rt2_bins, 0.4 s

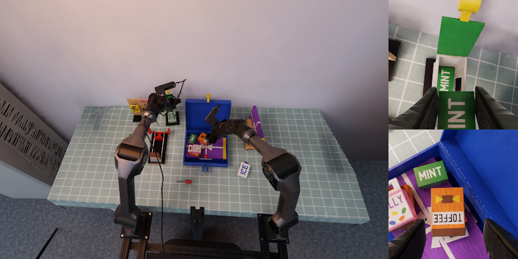R 396 -26 118, 30 41 -86, 84 -55 3, 52. L 530 181 161, 52 -7 -85, 19 -96 19, 32. Camera -126 20 1053, 50 3 -86, 2 -100 -2

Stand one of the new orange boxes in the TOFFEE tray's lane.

0 128 128 128 128 128 128 119 143 129 123 149 119 122 185
